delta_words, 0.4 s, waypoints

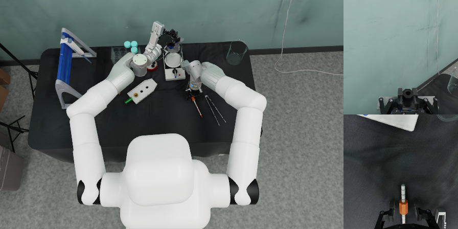R 117 1211 540, 1 100 -3, 92 0 39, 36. L 10 971 763, 56 19 80, 82 0 -57, 18. Camera 1229, 0 94 34, 100 0 0

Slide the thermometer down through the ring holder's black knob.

R left 2 down 4 near 1 close 30 L down 48 near 1 tipaway 0 close 18
